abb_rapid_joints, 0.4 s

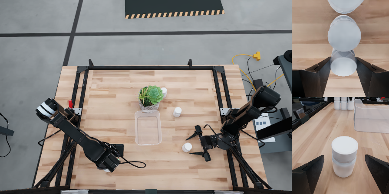R joints 52 88 6 50 35 21, -156 -211 46, -18 89 -41, 98 19 0, 69. L joints -38 105 72 -64 -5 50, -176 225 67, 18 -1 -98, 1 100 -1, 37. Camera -317 17 1045, 42 1 -91, 0 -100 -1
T_ROB_R: MoveAbsJ [52.0,88.0,5.6,49.8,35.5,20.9], vmax, fine, tool0;
T_ROB_R: g_MoveTo 68.9;
T_ROB_L: MoveAbsJ [-38.4,104.9,71.5,-63.6,-5.3,50.4], vmax, fine, tool0;
T_ROB_L: g_MoveTo 37.3;

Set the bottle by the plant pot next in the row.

T_ROB_R: MoveAbsJ [49.9,103.7,6.6,65.4,33.5,19.4], vmax, fine, tool0;
T_ROB_R: g_MoveTo 28.6;
T_ROB_L: MoveAbsJ [-38.5,105.6,71.4,-63.0,-5.1,50.3], vmax, fine, tool0;
T_ROB_L: g_MoveTo 54.4;
